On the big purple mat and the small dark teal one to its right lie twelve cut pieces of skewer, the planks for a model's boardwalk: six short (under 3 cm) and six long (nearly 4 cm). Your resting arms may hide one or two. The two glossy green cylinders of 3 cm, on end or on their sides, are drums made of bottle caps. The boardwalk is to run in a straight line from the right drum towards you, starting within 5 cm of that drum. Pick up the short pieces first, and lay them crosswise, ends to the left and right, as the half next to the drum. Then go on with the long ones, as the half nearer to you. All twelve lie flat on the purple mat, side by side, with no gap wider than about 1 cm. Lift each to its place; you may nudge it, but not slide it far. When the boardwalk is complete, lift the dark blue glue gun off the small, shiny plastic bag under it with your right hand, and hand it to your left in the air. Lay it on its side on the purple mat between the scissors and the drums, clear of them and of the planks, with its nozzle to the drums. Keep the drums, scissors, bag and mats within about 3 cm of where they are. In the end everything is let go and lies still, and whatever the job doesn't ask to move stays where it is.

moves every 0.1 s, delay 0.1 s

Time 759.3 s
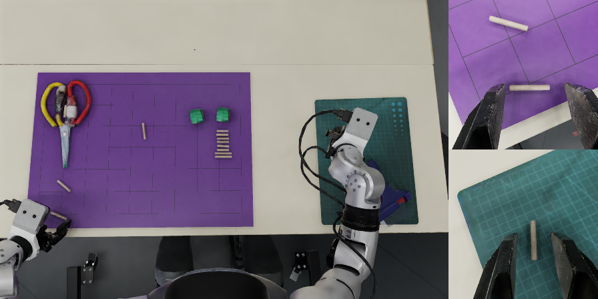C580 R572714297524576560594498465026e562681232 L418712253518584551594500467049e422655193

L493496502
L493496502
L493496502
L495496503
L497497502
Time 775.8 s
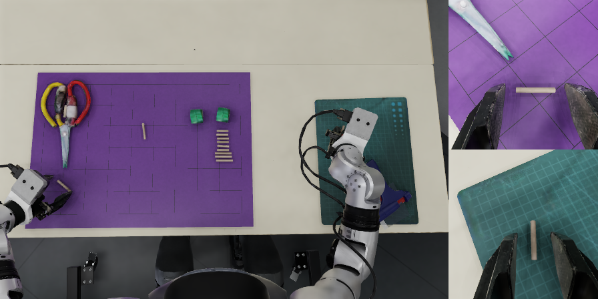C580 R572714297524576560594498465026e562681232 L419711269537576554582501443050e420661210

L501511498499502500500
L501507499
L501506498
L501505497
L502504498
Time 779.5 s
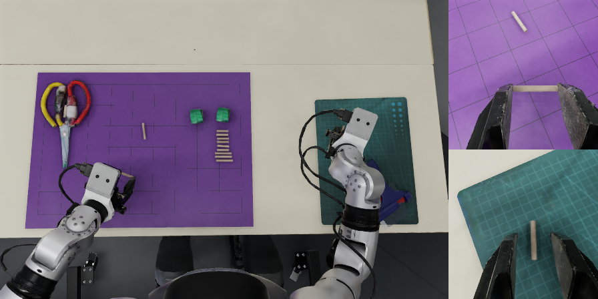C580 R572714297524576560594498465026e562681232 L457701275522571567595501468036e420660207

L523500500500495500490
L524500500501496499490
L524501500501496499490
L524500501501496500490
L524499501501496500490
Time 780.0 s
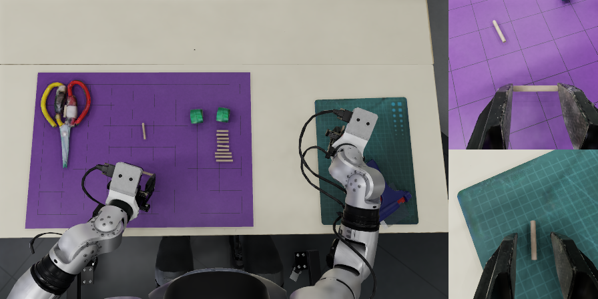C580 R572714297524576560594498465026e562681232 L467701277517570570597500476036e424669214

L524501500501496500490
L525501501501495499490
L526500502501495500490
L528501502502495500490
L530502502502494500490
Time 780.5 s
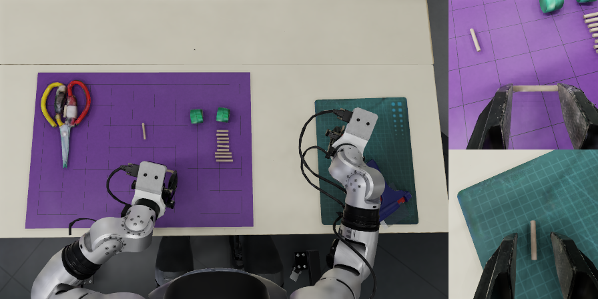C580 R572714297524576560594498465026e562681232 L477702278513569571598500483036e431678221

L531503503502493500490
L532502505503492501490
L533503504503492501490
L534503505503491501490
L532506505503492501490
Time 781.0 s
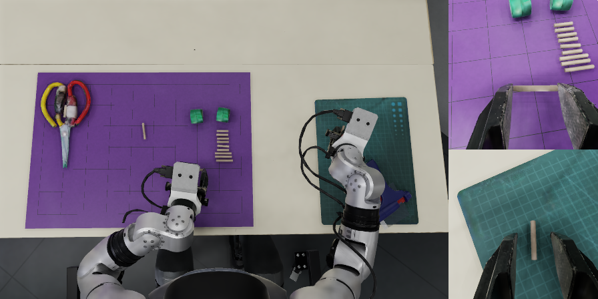C580 R572714297524576560594498465026e562681232 L492704279506568573600499493036e446688227

L527507505503493501490
L522507504503495501490
L516502503503496500490e523506494
L513502503503497500490e520506491
L511502503503498500490
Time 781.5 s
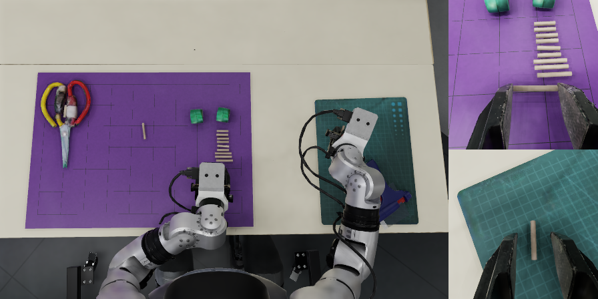C580 R572714297524576560594498465026e562681232 L502708280498567574600501502036e459692228

L509502504503498500490
L510502502503499499490
L512501501502499498490e514503492
L512501500e515503491
L511500501
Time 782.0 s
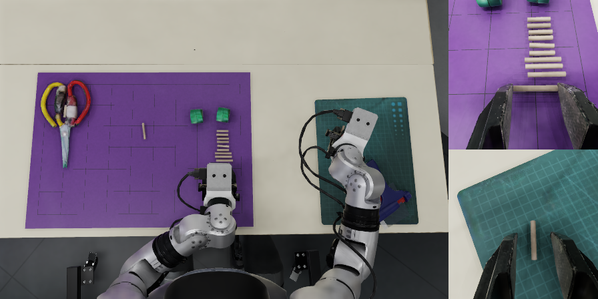C580 R572714297524576560594498465026e562681232 L505711281495566575600502505036e463694225

L507499503503499500490
L508497502503499499490
L507495500503500498490
L507494500502501498490
L507493500502501497490
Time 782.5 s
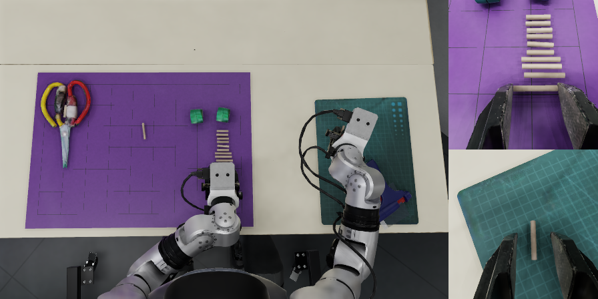C580 R572714297524576560594498465026e562681232 L505713282492566575600503508036e466694224

L507493500502501497490
L506494500502501498490
L504496500
L502497500
L501498501
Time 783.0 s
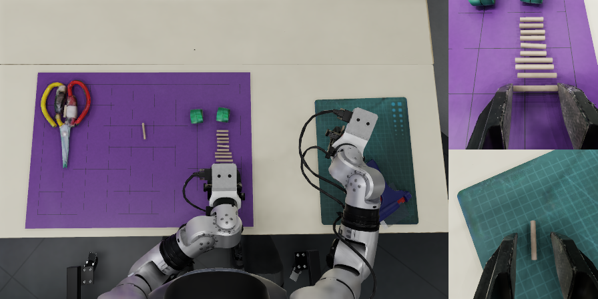C580 R572714297524576560594498465026e562681232 L506712281494565576600501507036e466694224

hold
hold
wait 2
R501504500 L500504502
R501509500500501500500 L499507505500501500490
R501510500 L498509505
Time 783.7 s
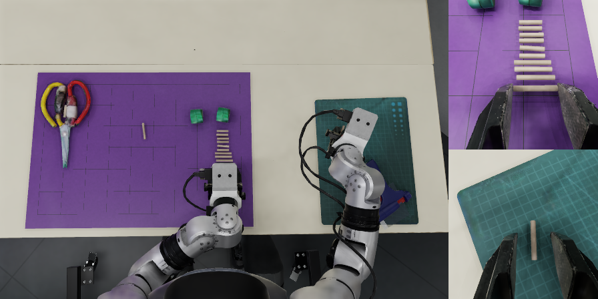C580 R572715297524576560593498464026e562681231 L507712282495564576600500507036e466694224

R501509500 L498508503
R500506500 L498505501
R500505499 L498504501e503501494
R500503499 L498503500e503501494
R499502500 L498503499
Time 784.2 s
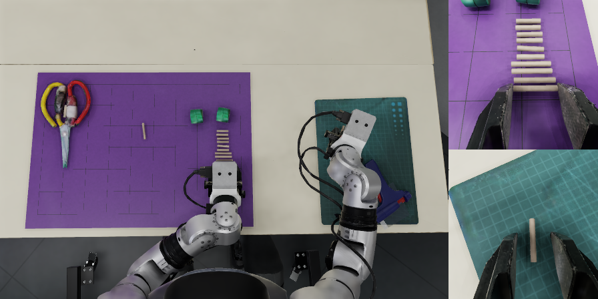C580 R572717297525576560593498464026e562681231 L507713283496564577600500505036e466694224

L497502500
L497503499
R500501500500500500474 L498502499499500500514
R500500500500500500474 L499502499499500500508
R500501500500500500488 L500501500499500500505
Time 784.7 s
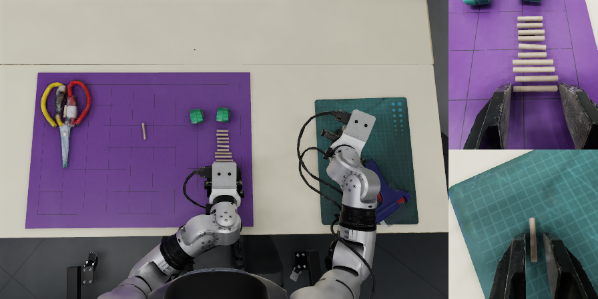C580 R572717297525576560593498463004e562682231 L506714283495564576600501506045e467694223

R500501499
R499500500
R499500499
R500498499 L500498500
R499496500 L500496500
R500492500 L501492500
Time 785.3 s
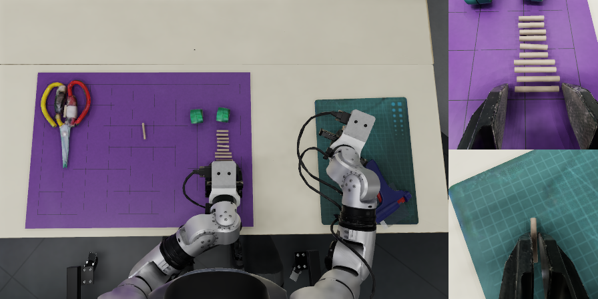C580 R572717297525576560593498464004e562682231 L506714283495565576600501505045e467694223

R500492501e500499502 L501492500e502500501
R499488502 L501490501
R496487501501497500497 L496489503501500500481
R490486499501492499497 L492488505501500500481
R484484497501486498497 L485486508501500499490
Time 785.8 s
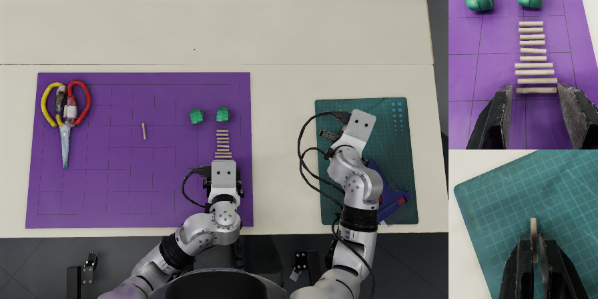C580 R571714296524577560594497466004e562681231 L506711283495565576600501505032e467694223

R479483495500481497497 L480485509e498500501
R474486492499478497497 L476486511500500499500e498500501
R472489492500477497497 L473489512499499500500
R472494491500477497497 L470494513498499501500
R472496492500477497497 L470496513498499500500
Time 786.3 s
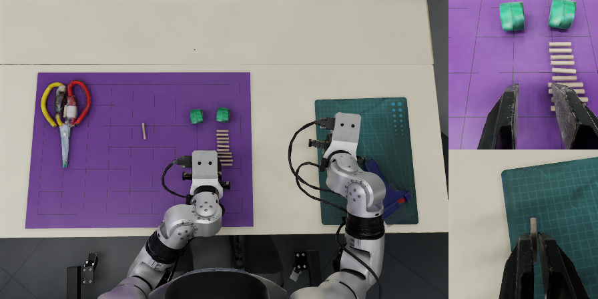C580 R563709294510576564599492494004e565679229 L496706287494566575600501507027e465694224

R473498491501478496497 L470497514498498499500
R474499491501478496497 L470497514
R474499492502478496497 L470498514498498499500
R475498493502478496497 L469499514497497499500e489495510
R475499492502478496497 L469499515496496499500
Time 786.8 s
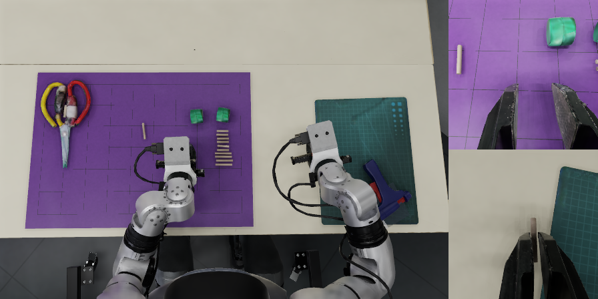C580 R551708290491576565595487528004e569676227 L483706293492568573600501510027e458692228

R475499492502478497497 L468499514496496499500
R475499492503478497497 L468500514495496500500
R475498493503479497497 L468500514495495499500
R475497494504479497497 L471504513495495499500
R475497494504478497497 L473507512496496499500e480489508
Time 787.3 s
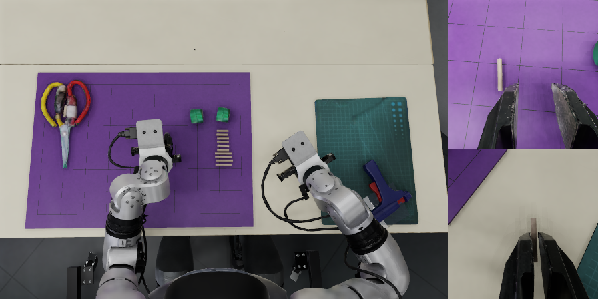C580 R539709286472576559578482560004e573671227 L468707300488574566599502517027e453689233

R475497493505478497497 L476509511496496499500e481489506
R475497493505478498497 L478509512497496499500
R475498493505478498497 L490506508499498498500
R475498494505478498497 L492501506
R475498494505478498497 L496496504
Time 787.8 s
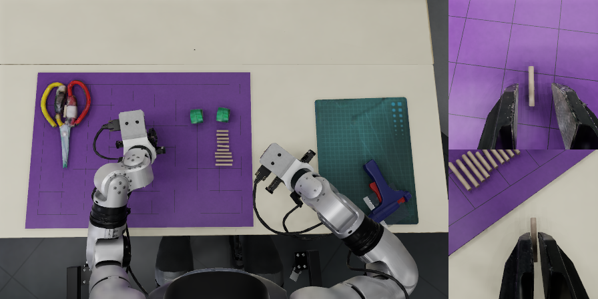C580 R529709283457574551555476580004e574668229 L461712303487578562598501520027e448686235

R476498493505478498497 L495497503
R477498493505478498497 L496496503
R476499493505478499497 L496496503
R478502494505480499497 L497497503
R481505495504483499497 L498497502
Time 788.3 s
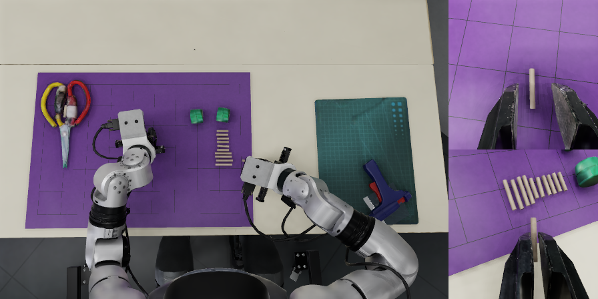C580 R518709280443573538525471592004e573666233 L461711303487577562598501520027e447686235

R485505497504486499497 L498498501
R489505498503489500497
R492504500503491500497
R493503501503493500497
R493502501503494500497
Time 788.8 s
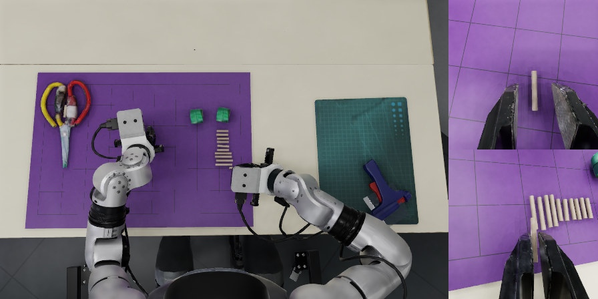C580 R512712277437572528506468595004e571668235 L460711303486577562598501521027e447686235

R493502501503494500497
R494502502502494500497
R495501502502495500497
R497500503502498500497
R499498503
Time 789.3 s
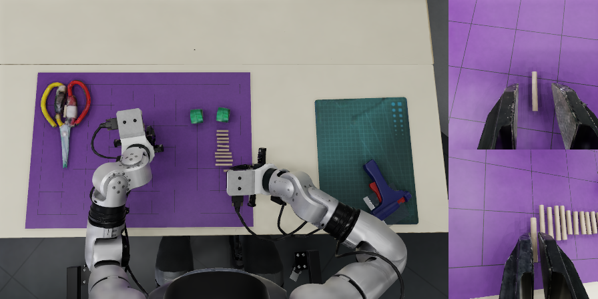C580 R509713276435572523497467594004e569668236 L460711303486577563598501521027e447686235

R500497504
R500497505
R500497505
R500497505
R501498504
R501498503
R500498502
hold
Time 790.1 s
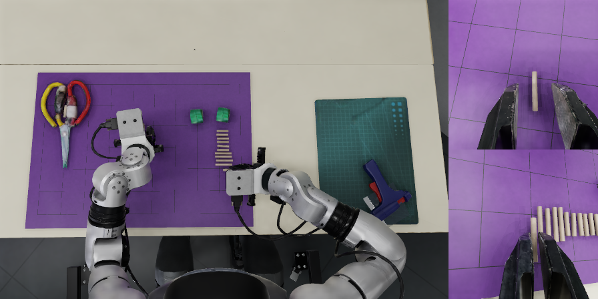C580 R509713277435572524497466594004e569669237 L460711303486577563598501521027e447686235

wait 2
R495502501 L501504500
R490505501 L501507499
R489507502 L500509499
R491508500 L500511497
R495507500 L500510498
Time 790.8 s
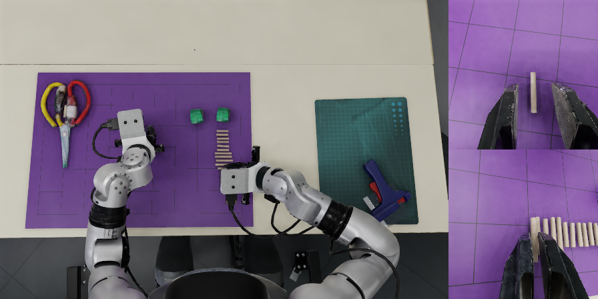C580 R505714278434571525498465594004e567670238 L460712304486576563598501520027e447686234

R497506499499499500497 L500509497
R499504499 L500507497
R498502499 L499506497
R498502498 L500505498
R499502497 L500505498
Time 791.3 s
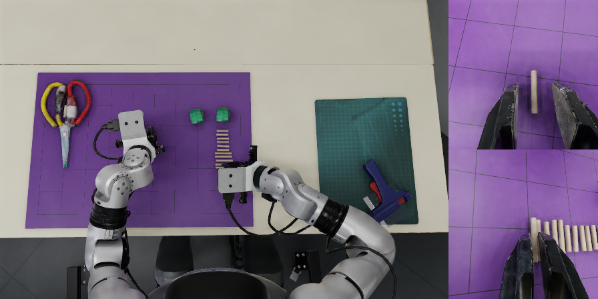C580 R505715279434571525498465594004e566671239 L460713304486576563598501520027e447686234

R499501497 L499505497
R499501497 L500505497
R499501498500499499514 L500503498498500500474
R499500498500500499506 L500502499499500500474
L501501500499500499487
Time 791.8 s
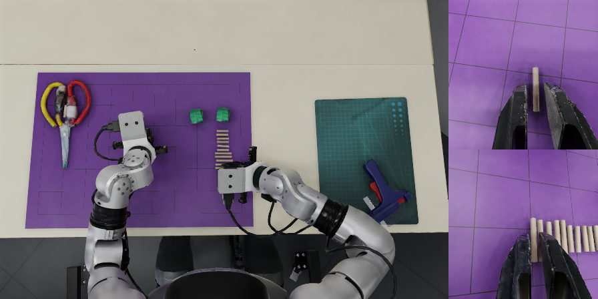C580 R504716278434571524497465594009e566671239 L460714303486577563598501521008e447686233

hold
hold
hold
hold
R500498500 L500498499
R500496500 L500496499
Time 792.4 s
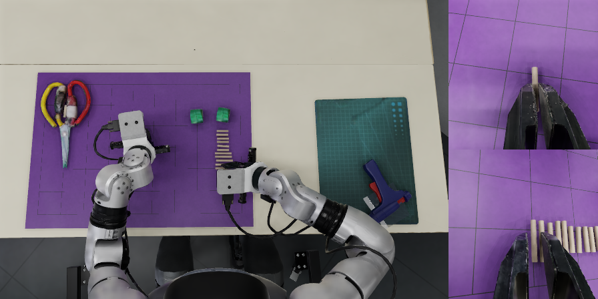C580 R504715278435572524497465594009e566671239 L460714303486577562598501521003e447686234

R500492501 L501492500
R501489501 L501488501
R505486499499503501540 L503487501502503501497
R509485497498506502540 L505489499502505501497
R517480495498513504535 L509489497501510502497
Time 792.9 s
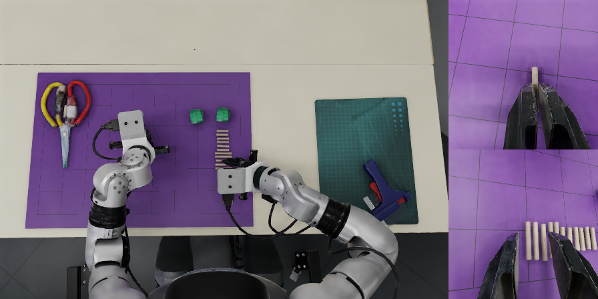C580 R505712278435572526498465594032e567670238 L461712302487578561598501519003e447686234

R522477494497518506516 L511488495501513503497
R525479493497520507506 L513488494501515504497
R525482494498520507500 L515489494501516503497
R525488494499521506500 L515490494501516503497
R525492494500521506500 L515491493502516503497e484489501
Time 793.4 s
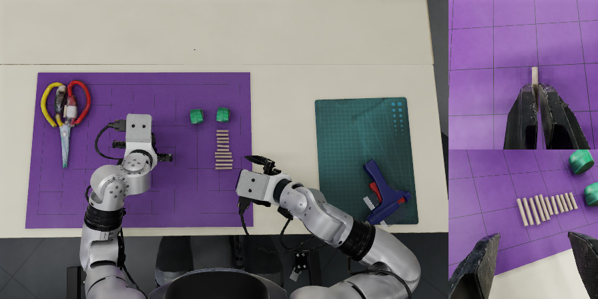C580 R516705274439568540527470591057e574666228 L466709299495577563600506501004e445684235

R525495495500521506500 L516493493502516503497e483488500
R526496496500521506500 L517495493502516502497
R525496496501520506500 L520496493501517501497
R525496495501520506500 L516497494502516502497
R525496496502521505500 L513497494503515503497
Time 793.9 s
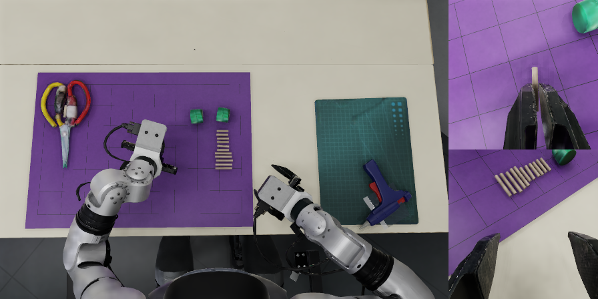C580 R527704270450564558557474578057e578664215 L473707294509577563597509476004e439680235

R526495496502521505500 L513497494503515503497
R527496495502521505500 L513497495503515503497e489487502
R527497495501521505500 L513497495503515503497e489486503
R526497495501522504500 L514498495503515502497
R526498494501522504500 L515498494503515502497
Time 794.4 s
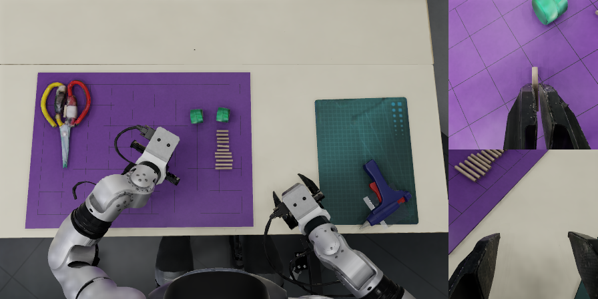C580 R539704267467561573581478555057e578661202 L479707290520577561588514454004e435676235

R526499493500522504500 L513497495504514502497
R527499493500522503500e497492483 L513497495504514502497
R527500492499522503500e497492486 L513497495504515502497
R526501490499522503500 L513496496504515502497
R526501490499522504500 L512496496505515502497
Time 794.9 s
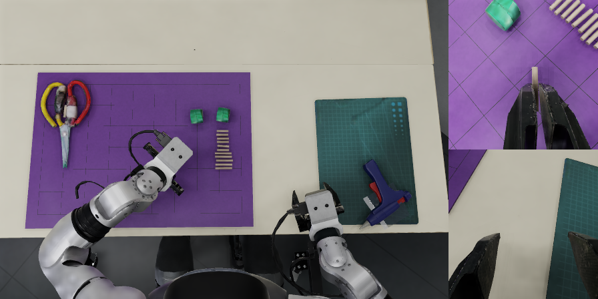C580 R550703264491558581595481524057e576660194 L485707285532576557575517435004e433673236

R526501490498522504500 L513497495505515502497
R527502490497522504500 L513497495505515502497
R527502490497522504500 L514496495505515501497
R527503489497522503500 L513496496505515501497
R527504488497522503500 L513497496505515501497
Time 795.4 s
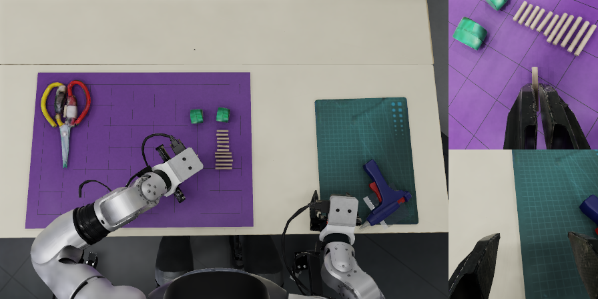C580 R561702261515558580599487491057e573661189 L490708280542575551557521421004e432670237

R528505488496522504500e499497497 L513497496505515501497
R529505488496523504500e501496499 L512497495505515501497
R529505487496523504500 L513498495505515501497
R529504487496523505500 L513499495505515500497
R529504488496523505500 L513500495505515500497
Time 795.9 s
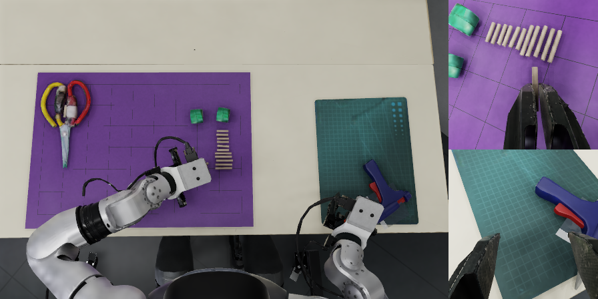C580 R573702257538562568590492457057e573662189 L496708275553574542535526410004e431667239

R529504488496523505500 L512502496505515500497
R527507488497522505500 L511503497506514501497
R524508488497519504500 L510504498505512500497
R520508490497516503500 L509503499504511500497
R513506492497510502500 L505500501503506500497
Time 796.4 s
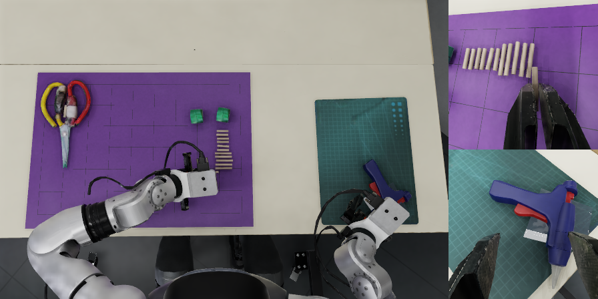C580 R582703255551566555575497434057e572664190 L500710271560572534518529406004e432667240

R511506492498508501500 L504499502504505500497
R511506492498507501500 L504499501503505499497
R512506493498508501500 L505500501503505499497
R512506493498508501500 L505500502503505499497
R511506493498508501500 L505499502503505499497
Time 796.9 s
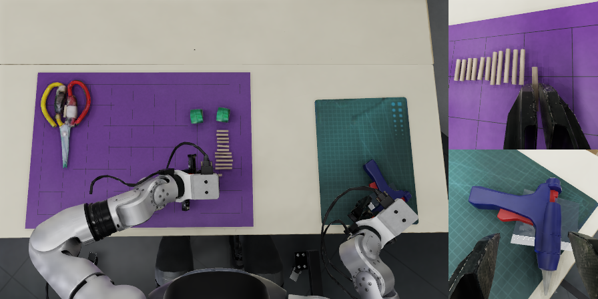C580 R586705254555568548567499425057e572666190 L502712270563572530510531405004e432667241

R511506492498508501500 L504499502504505500497
R509505493498506501500 L503499502503503500497
R506504494498504500500 L502498502503502499497
R505502495e497503498 L502497503
R504502496 L501497503
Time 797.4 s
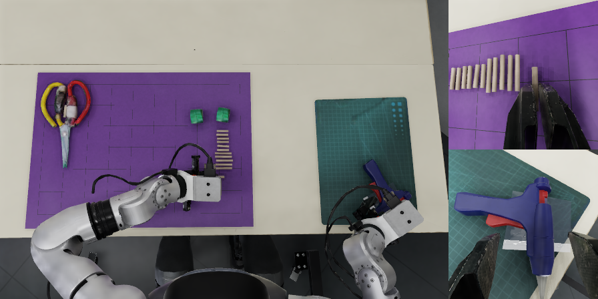C580 R588706253557569544561500421057e572667191 L503712269564571529506533406004e433667241

R504502495 L500498503
R504501495 L500498503
R503501496 L500498503
R502501498 L500498502
L500498502
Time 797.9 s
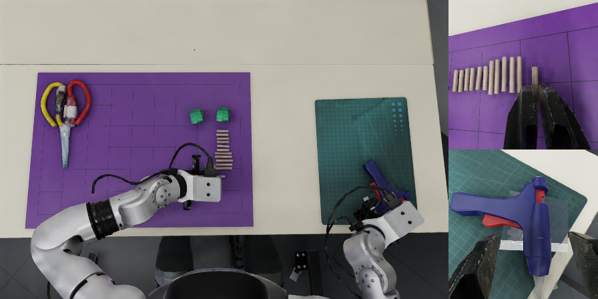C580 R588706252558569543561498421057e571668191 L503712269565570529506534406004e433667241

hold
hold
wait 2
L506504503
L512507506
L510508506
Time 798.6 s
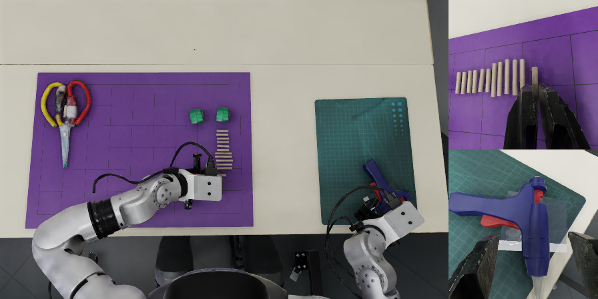C580 R588707252558569543561498421057e571668191 L504712270566570529506534406004e434668241

L504507505
L501505503
L501503501
hold
L502500500
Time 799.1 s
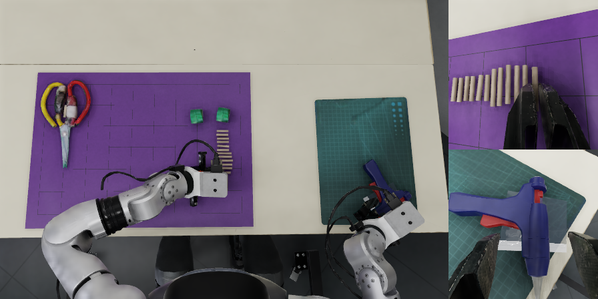C580 R588707252558569543561498421057e571668191 L506714272565570530507534406004e436670243

hold
hold
L501499500500500501514
L501499500500500501506
hold
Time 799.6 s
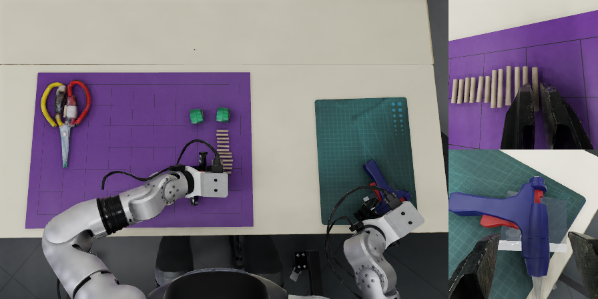C580 R588707252558569543561498421057e571668191 L506715272564570530506534406009e436670243

hold
hold
hold
hold
L500498500
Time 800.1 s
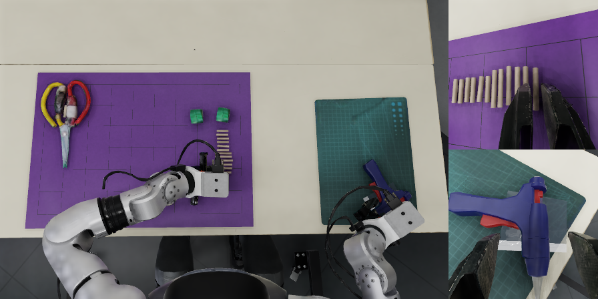C580 R588707252558569543561498421057e571668191 L506715272564571530506534406008e437669243

L500496500
L500492500
L499489501
L492485504498498499540
L485482507496496498540
